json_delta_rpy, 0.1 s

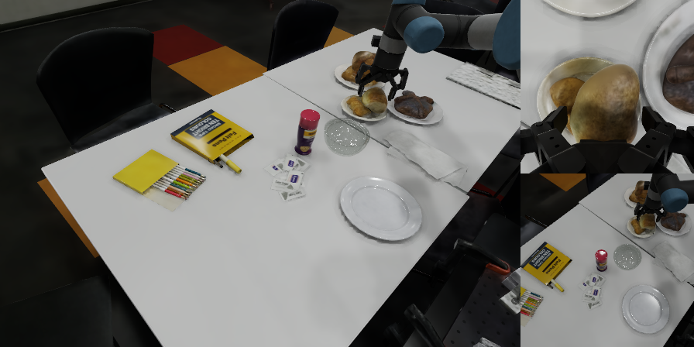R 760 -337 56, 0 0 -100, -70 -72 0, 85. Camera 253 530 608, 54 -46 -71, -59 -81 7

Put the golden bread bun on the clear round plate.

{"arm": {"position": {"x": 0.0, "y": 0.0, "z": -1.2}}}
